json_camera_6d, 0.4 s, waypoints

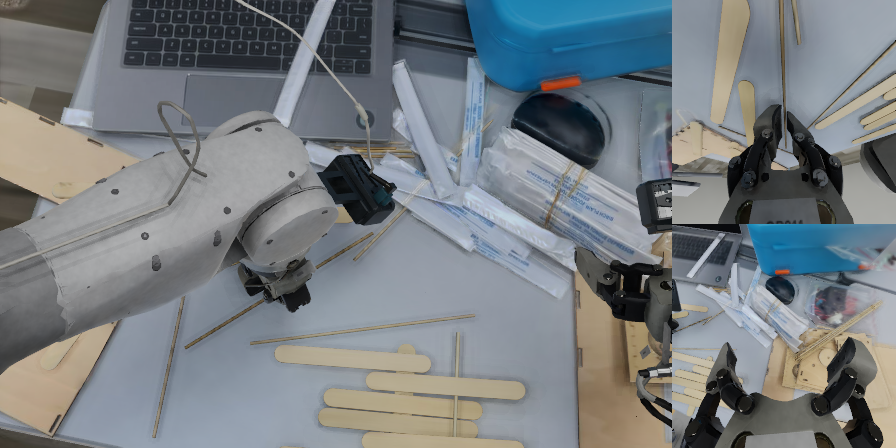R 270 15 940, -12 -54 84, 99 -13 5, 126. L -55 61 1064, 0 37 93, 54 78 -31, 5. Camera 1023, 0 -37 -93
{"right": {"position": [0.270, 0.015, 0.940], "rotation": [-0.080, -0.833, -0.547, 0.990, -0.131, 0.055], "gripper": 0.126}, "left": {"position": [-0.055, 0.061, 1.064], "rotation": [0.840, -0.505, 0.198, 0.543, 0.781, -0.308], "gripper": 0.005}}

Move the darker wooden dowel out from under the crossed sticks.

{"right": {"position": [0.270, 0.015, 0.940], "rotation": [-0.080, -0.833, -0.547, 0.990, -0.131, 0.055], "gripper": 0.126}, "left": {"position": [-0.055, 0.059, 1.058], "rotation": [0.839, -0.506, 0.201, 0.545, 0.780, -0.308], "gripper": 0.000}}
